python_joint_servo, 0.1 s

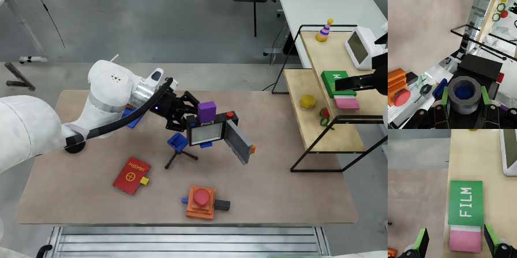R joints 6 -47 -8 -136 0 124 -8, 436 -418 401, 56 9 -82, 13 -99 -2, 86. L joints -15 -1 -10 -122 -74 111 4, 421 -33 246, -24 -88 -41, 31 -47 83, 47. Camera -2 3 879, 53 -2 -85, 0 -100 2
right.servo_j([0.105, -0.812, -0.139, -2.380, 0.007, 2.170, -0.135])
right.gripper.move(0.086)
left.servo_j([-0.256, -0.021, -0.170, -2.134, -1.297, 1.936, 0.063])
left.gripper.move(0.047)

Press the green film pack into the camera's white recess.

right.servo_j([0.071, -0.797, -0.114, -2.372, -0.014, 2.179, -0.081])
right.gripper.move(0.087)
left.gripper.move(0.007)
